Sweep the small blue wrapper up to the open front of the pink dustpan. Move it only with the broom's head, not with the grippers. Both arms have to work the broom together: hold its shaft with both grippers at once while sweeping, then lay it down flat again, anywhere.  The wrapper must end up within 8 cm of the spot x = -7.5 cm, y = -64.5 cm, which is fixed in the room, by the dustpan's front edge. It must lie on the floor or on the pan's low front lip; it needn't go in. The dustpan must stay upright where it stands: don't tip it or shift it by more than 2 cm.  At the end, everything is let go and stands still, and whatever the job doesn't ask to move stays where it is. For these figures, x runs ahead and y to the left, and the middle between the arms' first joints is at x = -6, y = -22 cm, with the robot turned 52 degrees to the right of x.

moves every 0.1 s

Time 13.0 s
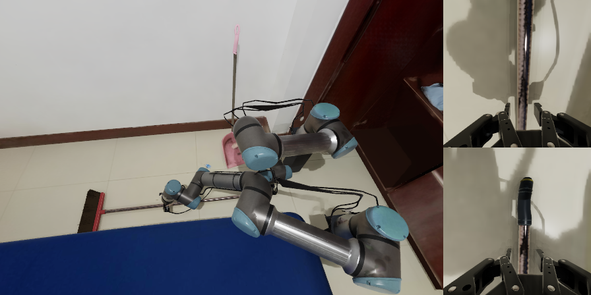C557 R555808365497600504513505401049 L413806346464593499513504401048

R499504500 L501508499
R499504500 L501508499
R499504500 L501508499
R499504500 L501508499
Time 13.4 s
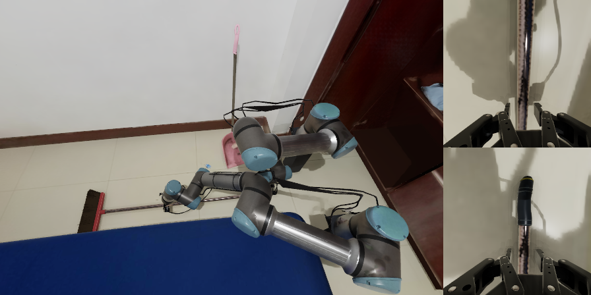C557 R555809365497600504513505401049 L413807347464593499513504401048

R499504500 L502508499
R499504500 L502508499
R499504500 L502506499
R499503500 L501505499
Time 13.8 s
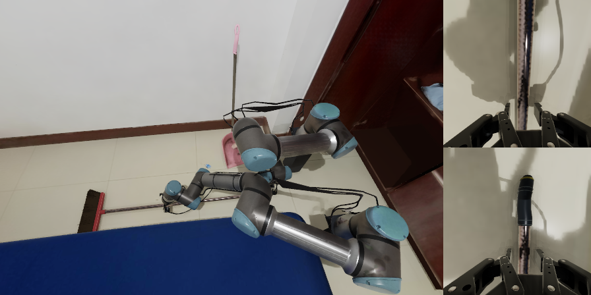C557 R555810365497600504513505401049 L413808346464593499513504401048

L501504499
L501504499
R499500500500500500460 L502504499500500500460
R499500500500500500460 L502504499500500500460
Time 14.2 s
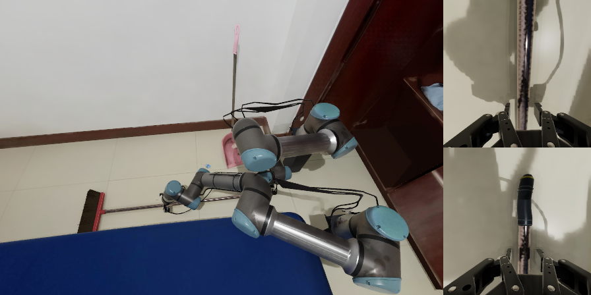C557 R555810365497600504513505401049 L413808347464593499513504401048

R500500500500500500460 L502504499500500500460
L502504498
R500500500500500500460 L502504499500500499460
R500500500500500500474 L501503499500500499474
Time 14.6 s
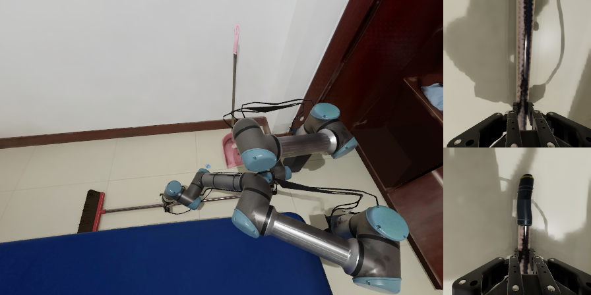C557 R555810365497600504513505401022 L413809346464593499513504401022

R500500500500500500479 L501503499500500499479
R500500500500500500479 L501503499500500499479
R500500500500500500479 L501503499500500500479
L501503499
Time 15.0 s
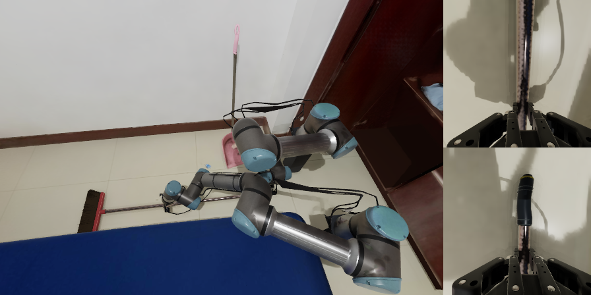C557 R555810365497600504513505401022 L413809346464593500513505401022

L501503499
L501503499
L502503499
L502503499
L502503499
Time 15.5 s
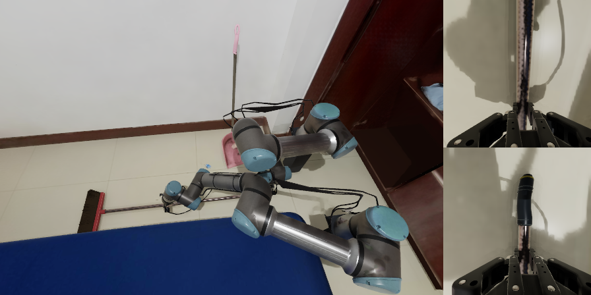C557 R555810365497600504513505401022 L413809346464593500513505401022

L502503499
L502503499
L502503499
L502503499
L502503499
L502503499
L502503499
L502503499
L502503499
L502503499
L502503499
R500494501 L502499500
R500488503 L501495501499500498490
R500482504500500499490 L501491503
R500479506 L501488504
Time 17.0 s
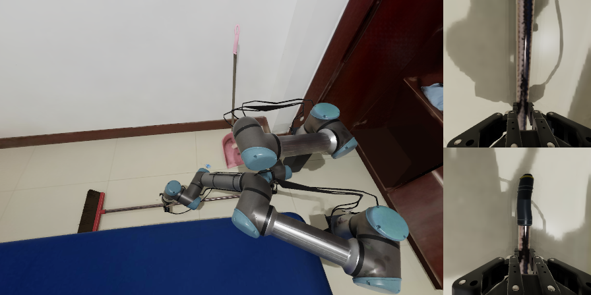C557 R555808365497600504513505401022 L413808347464593500513504401022

R500477506500500498490 L500486504499500497490
R500476506 L500485505
R499475506500500498490 L499484506
R499476506 L499483506500499498490
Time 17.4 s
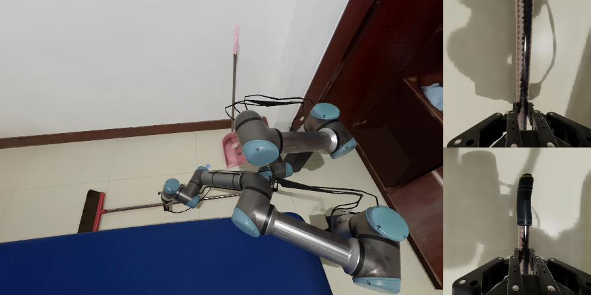C557 R555803367499600504513505401022 L414805347467594499513503401022

R499476506500500498490 L499483506
R499476506 L499482506
R499476506500500498490 L499482506500499498490
R499476506 L499482507
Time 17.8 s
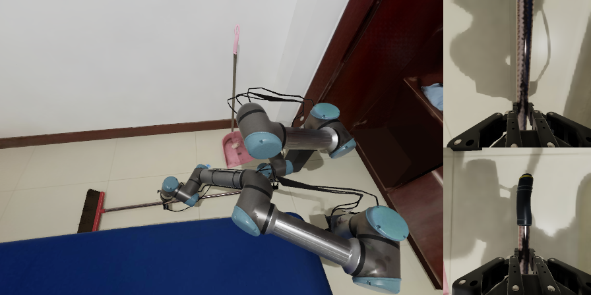C557 R555797368501600505513504401022 L414802348468595499514503401022

R499475506499500498490 L499482507
R499475506 L499481507500500498490
R498475506499499498490 L499481507
R499476505 L499482506
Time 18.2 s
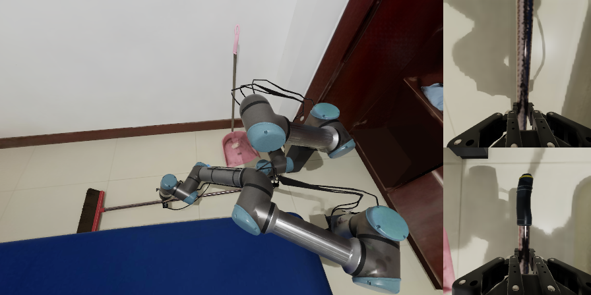C557 R555791370502600504514504401022 L414799349470595498514503401022

R499476505500499498490 L499482506500500499490
R499476505 L499483507500500498490
R499476505500500498490 L500483507
R499476505 L500483507
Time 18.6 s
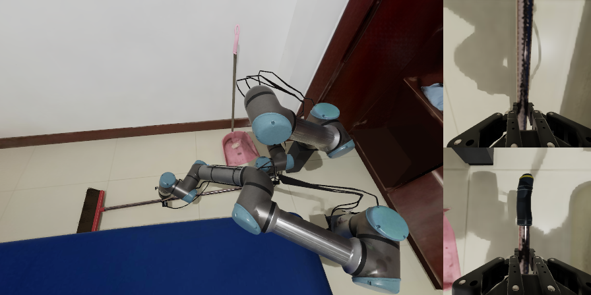C557 R555786371504600504514503401022 L414796350472596498514502401022

R499475506500500498490 L499481508501500498490
R499475506 L499481508
R499475506500500498490 L500482507
R499476505 L500482507500500498490
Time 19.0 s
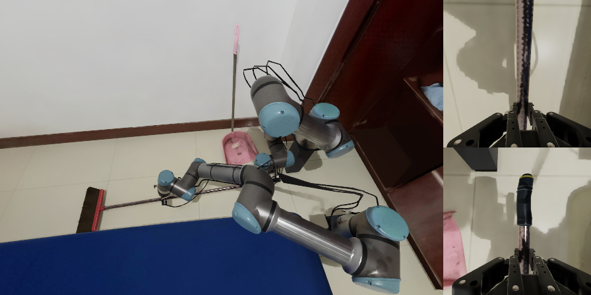C557 R555780372506600504514503401022 L414792351473596499514502401022

R499476505500500498490 L500483507
R500476505 L501484507
R500476505500500498490 L500484507500500498490
R499475506 L500483507
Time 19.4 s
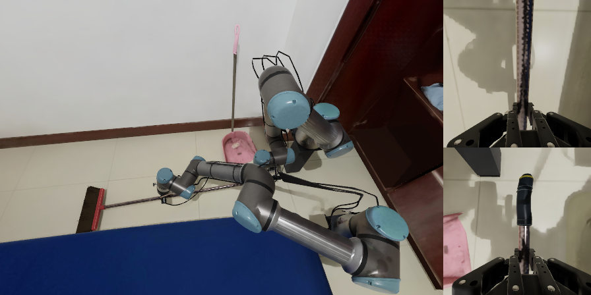C557 R555774373508600504515503401022 L415789353475597498514502401022

R499475506500500498490 L501483507500500498490
R499475506500500498490 L500482507
R499475506500500498490 L500482507500500498490
R499476505499500498490 L500483507
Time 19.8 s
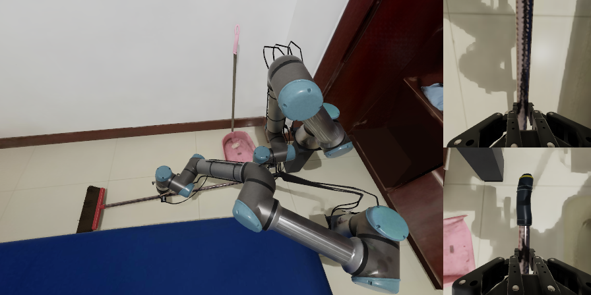C557 R555769375510599504515503401022 L416786354477597498515501401022

R500476505499500498490 L501484508500500498490
R500476505499500498490 L501484508
R500475505500500498490 L501484508500500498490
R500475505500500497490 L501484508
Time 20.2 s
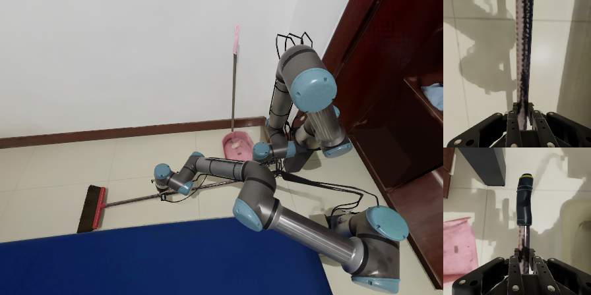C557 R556763376512599504515502401022 L416784355479598498515501401022

R500475505 L501484508501500498490
R500475506 L501484508501500498490
R500475506500500498490 L501483508501500498490
R500476506500500498490 L501483508500500498490
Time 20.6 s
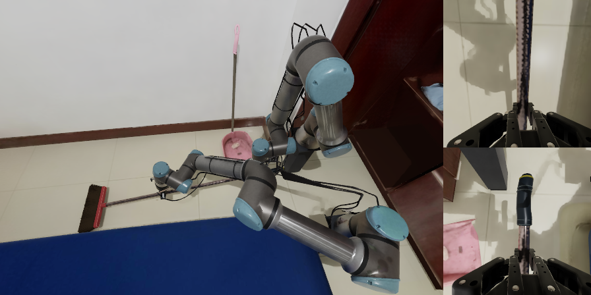C557 R556757377514599504515502401022 L417781356481598498515501401022

R500476505 L502484507500500498490
R501476505500500497490 L502484507
R501475505 L502484507500500498490
R500475505500500497490 L502483507
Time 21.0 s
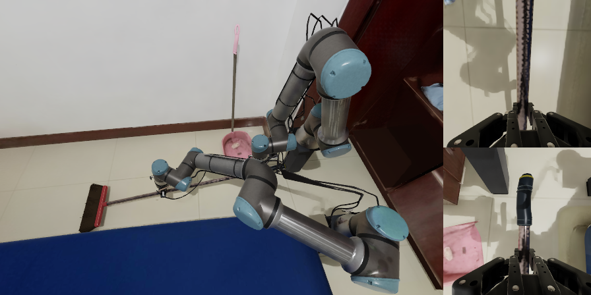C557 R556752378516599504515501401022 L418779357483599498515500401022

R500475505 L502483507500500498490
R500475505500500497490 L502483507500500498490
R500475504 L502483507
R501476504 L502484507500500498490
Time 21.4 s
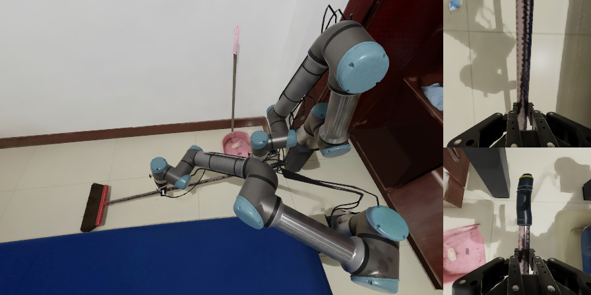C557 R557746380519598504515501401022 L419776358486599498515500401022

R501476504500500498490 L502484507500500498490
R501475504500500498490 L502484507
R501475504500500497490 L503483507501500498490
R501475504 L503483507501500498490
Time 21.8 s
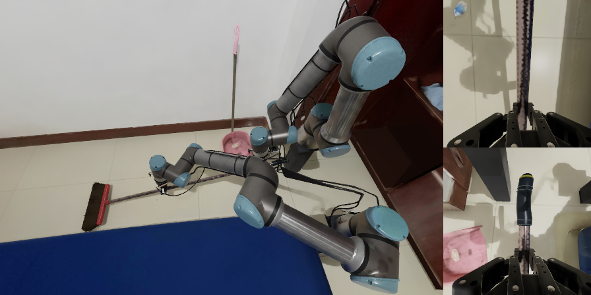C557 R557740380521598504515501401022 L420773359488599498515499401022

R501475504500500497490 L503483507501500498490
R501475504 L503483507500500498490
R501474504500500497490 L503483507500500498490
R501475504 L503483507
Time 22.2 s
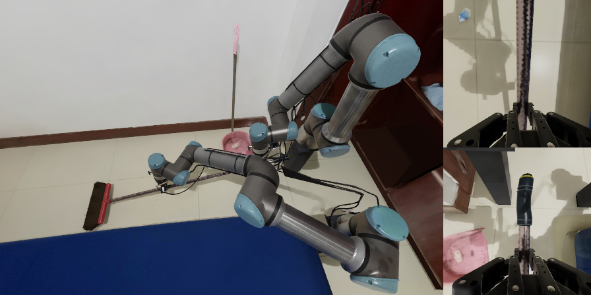C557 R558734381523597504515500401022 L421771360490600498515499401022

R502475503500501497490 L504484507500500498490
R502475503 L504484507
R502475503 L504484507500500498490
R502475503500501498490 L504483507500501498490
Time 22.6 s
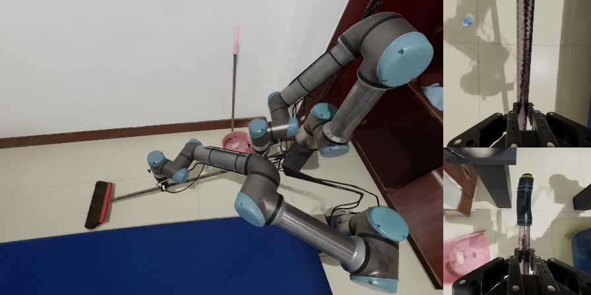C557 R558728382525597504514500401022 L423768362492600498515499401022

R502475503500500497490 L504483506500501498490
R502475503 L504483506500501498490
R502475503500500497490 L505483506500501498490
R502476503 L504484506501500498490
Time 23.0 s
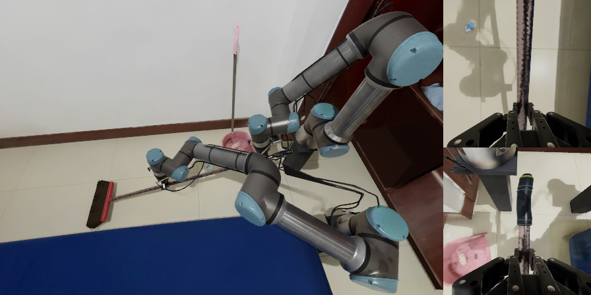C557 R559723383528596503514499401022 L424765363495600497514498401022

R502475503500500497490 L505484506501500498490
R502475503 L505484506501500498490
R502475502500501497490 L505484506500500498490
R503475502 L506484506500501498490
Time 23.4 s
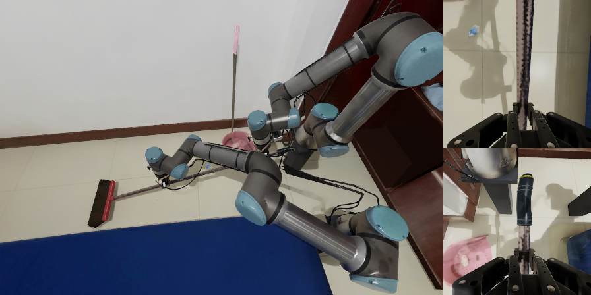C557 R560717383530595503514499401022 L426763364497600498514498401022

R503475502500501497490 L506484506500501498490
R503474502 L506483506500501498490
R503474502500501497490 L506483506
R503475502 L506484506500501498490
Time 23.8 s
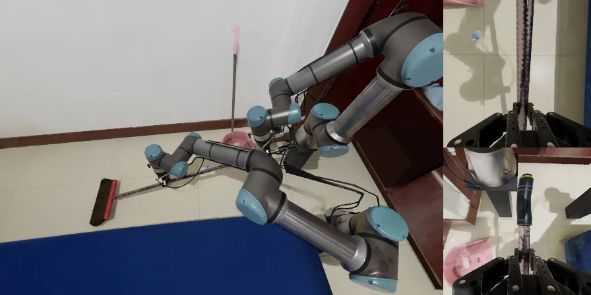C557 R561711384532595503513499401022 L428760365499600498513498401022

R503475502 L507485505500500498490
R503475501500501497490 L507486505500500497490
R503475501 L508485505
R504475501500501497490 L508485505500501497490
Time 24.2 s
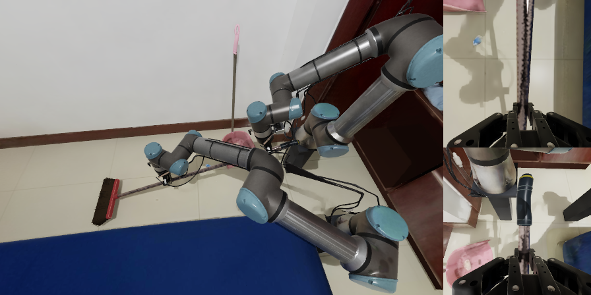C557 R561705384534594503513499401022 L430757366502600498513497401022

R504475501 L507484506
R504474501500501497490 L508484506500501498490
R504474501 L508484506500501498490
R503475501499500497490 L508485505
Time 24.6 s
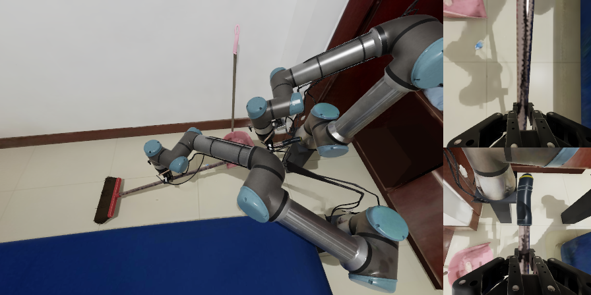C557 R563700384536593503512498401022 L432754367504600498512497401022

R504475501 L508486505500501498490
R504475500499501497490 L508486505500501497490
R504475500 L509486505
R504475500500501497490 L509485505
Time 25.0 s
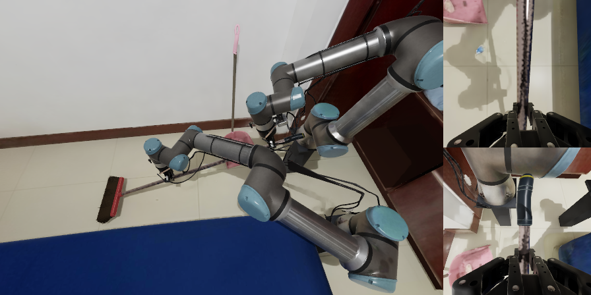C557 R564694384539592502512497401022 L434752368507600497512497401022

R504475500500501497490 L508484505500501498490
R505475500500501497490 L509484505500501498490
R505474500500501497490 L510485505500501497490
R504475500 L509486505
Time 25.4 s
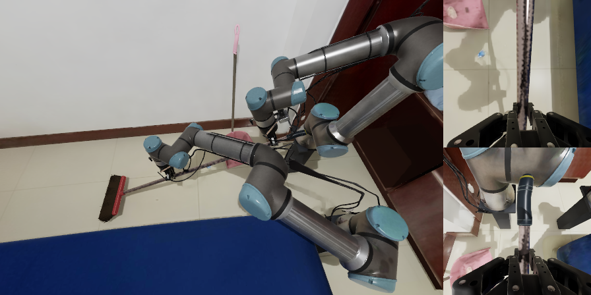C557 R565688384541591502511497401022 L437749368509600497511496401022

R505475500500501497490 L510486504500501497490
R505475500 L510486504
R505475499500501497490 L511486504500501497490
R505475499500501497490 L511486504
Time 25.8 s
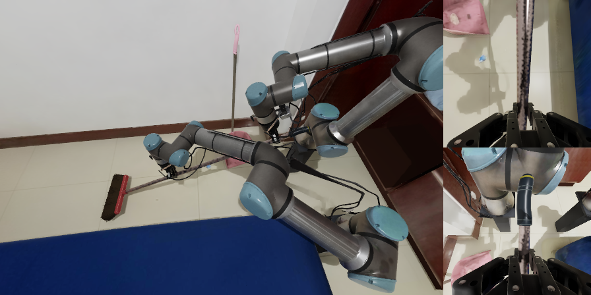C557 R566682384543590502510497401022 L439746369512599497510496401022

R505475499500501497490 L511486505500501497490
R505475499500501497490 L511486505
R505475499500501497490 L511486505500501498490
R505476500 L511486505500501498490
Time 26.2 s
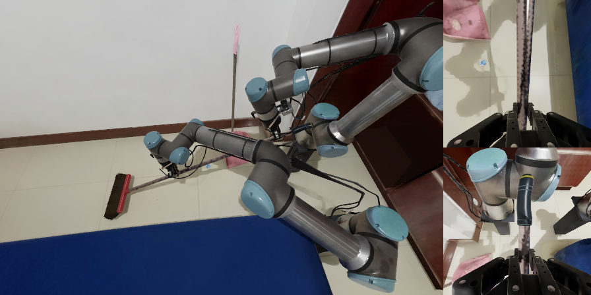C557 R567677384546589501509497401022 L442744370514599497509496401022

R505475499500501497490 L511486505500501498490
R506475499 L512486505500501497490
R506475499500502497490 L512486504500502497490
R506475499500502497490 L513486504500502497490
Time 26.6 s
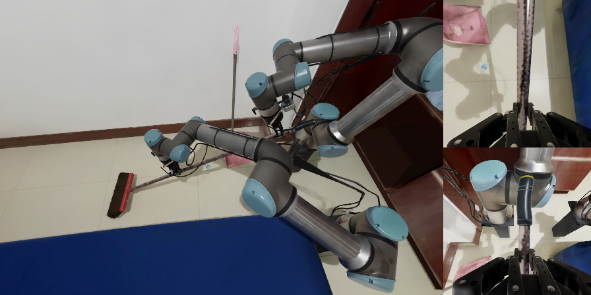C557 R568671384548588501509496400022 L445741371517599497508495400022

R506475499500502497490 L513486504500502497490
R506475499500502497490 L513486504
R506474499 L513486504500501498490
R506475499500501498490 L513486504500501498490
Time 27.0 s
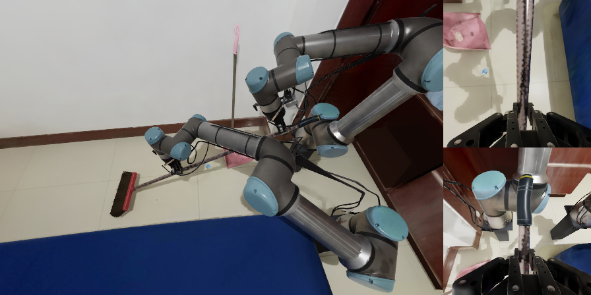C557 R570665384550586500507496400022 L448738372519598497507495400022

R506475498500501498490 L513486504500501498490
R506475498499501497490 L513487504500501497490
R506475498499501497490 L514487505500502497490
R507475498499502497490 L514487505500502497490
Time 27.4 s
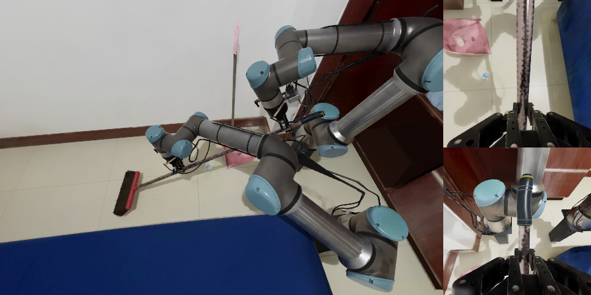C557 R571659383552585499506496400022 L451736372522598496506495400022

R507475498500502497490 L515486505500502497490
R507475498500502497490 L515486505500502497490
R507475498500502497490 L515486504
R507476498500501497490 L514487504500501498490
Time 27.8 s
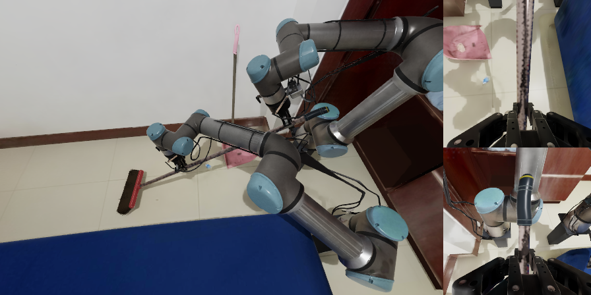C557 R573654383555584498505495400022 L455733373524597496504495400022

R507476498500501497490 L515487504500501498490
R507476498500501497490 L515487504500501497490
R507476498500502497490 L516487504500502497490
R507476498500502497490 L516487504500502497490
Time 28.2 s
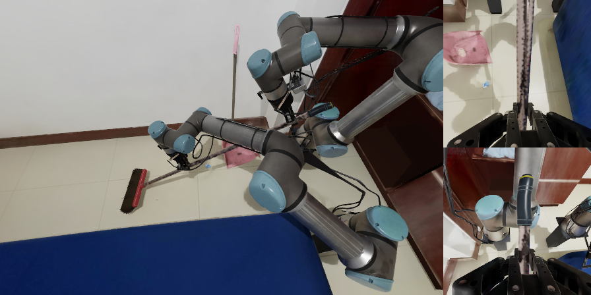C557 R575649383556582498504495400022 L458731374526596496504495400022

R508475498500502497490 L517487504500502497490
R508475498500502497490 L517487504500502497490
R508475498500502497490 L517487504500502497490
R507476498500502497490 L516487504499502497490
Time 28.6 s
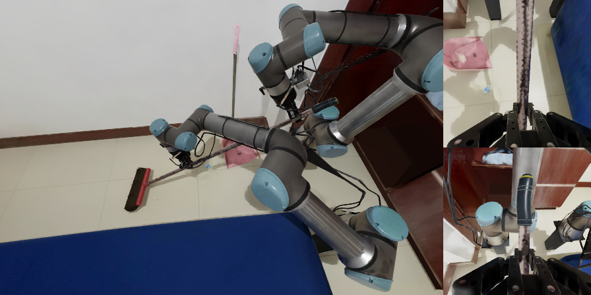C557 R577642382559581497502495400022 L463728375529596495502494400022

R507478498500502497490 L515488504
R507480498 L514489504
R506481498 L514489504500501498490
R506483498499501498490 L513490503
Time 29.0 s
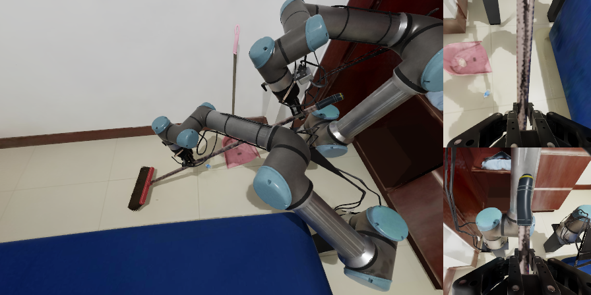C557 R578638382561579496501495400022 L466726376531595494501494400022

R505484498 L512491503500501498490
R505486498 L511492503
R504487499500501498490 L510492503
R504488499 L509493503500501499490
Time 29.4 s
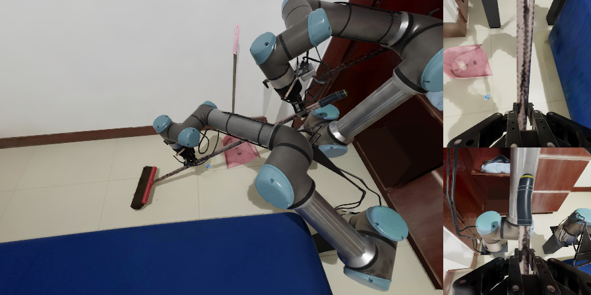C557 R580634381562578495500494400022 L469724376533594494500494400022

R504489499 L508493503
R503490499 L507494503
R503491499500501499490 L506494502500501499490
R502492499 L505494502
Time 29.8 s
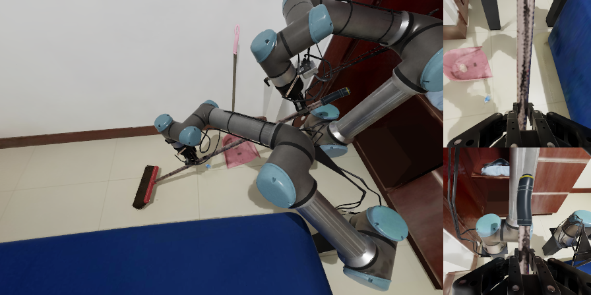C557 R581632381563578495499495400022 L471723377533594494499494400022

R502493499 L505495501
R502494499 L505495502
R502494499 L504495502
R502495499 L504496502500501499490
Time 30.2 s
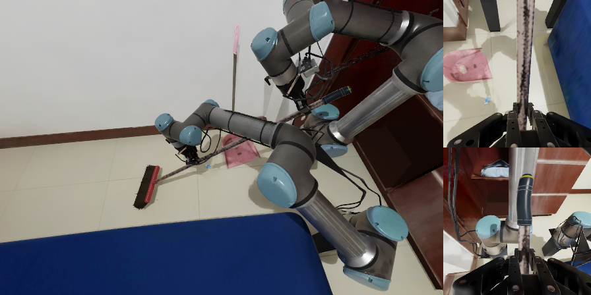C557 R581631381563577495499494400022 L472723377534594494499494400022

R501495499500501499490 L503496502
R501495499 L503496502
R501495500 L503496502
R501495500 L503496502
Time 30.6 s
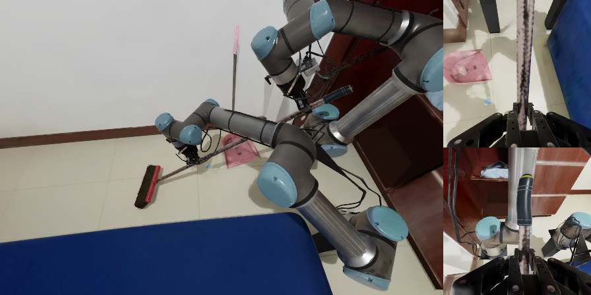C557 R581630381564577495498494400022 L473722377535593493498493400022

R501495500 L503496502
R502495500 L503496501
R501495499 L503496501
R501495500 L503496502
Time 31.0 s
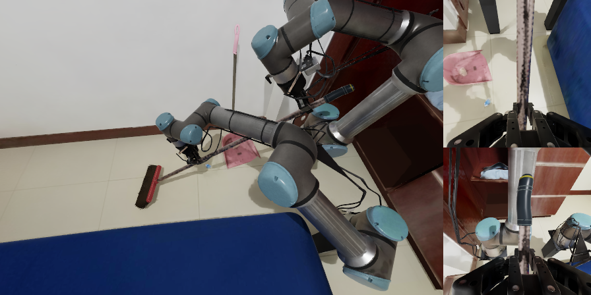C557 R582629381564577494498494400022 L474722377535593493498493400022

R501495500 L502496502
R501496500 L502496502
R501497500 L501497502
R500498500 L500497501
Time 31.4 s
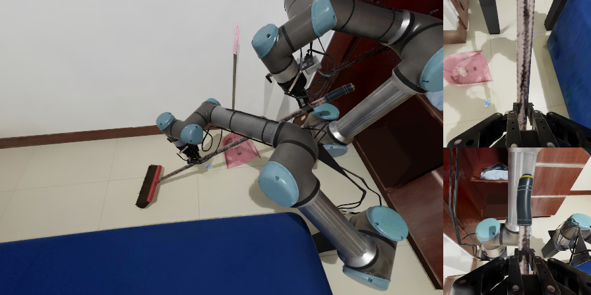C557 R582628381564577494498494400022 L474721377535593493498493400022

L500498501
L500498501
L500498501
L500498501
L499498501
L499498501
L499498501
L499498501
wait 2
R503495499499501498490 L505496502500501499490
R505489499 L510494503500502498490
R507484498499502497490 L515492504500502497490
R509481498499502496490 L519491504500502496490
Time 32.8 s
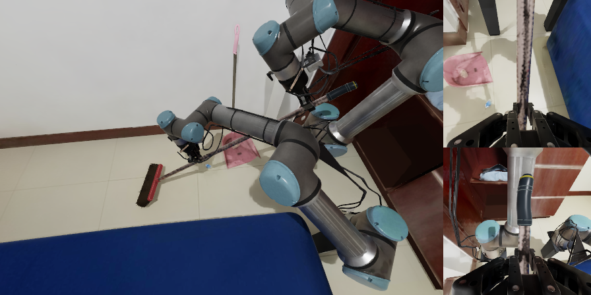C557 R583625380565576493497494400022 L476720378536593493497494400022

R509479498499502496490 L522491504499502496490
R510478498500502496490 L523491504499502496490
R510477498500502496490 L523491504499502496490
R508480498500502497490 L520492503499502496490
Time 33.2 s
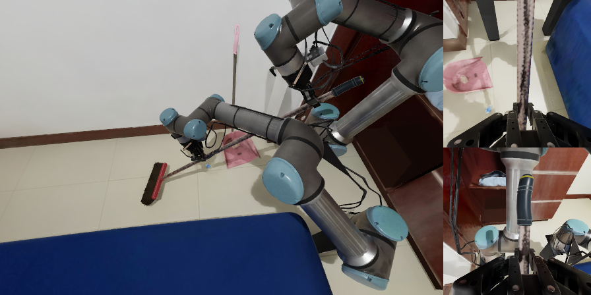C557 R585620380567574492495494400022 L480717379538592492495493400022

R508481498500502497490 L520492503500502496490
R508481498500502497490 L521493503500502496490
R509480499499502496490 L522492503500502496490
R510479499499502496490 L524492504499503496490
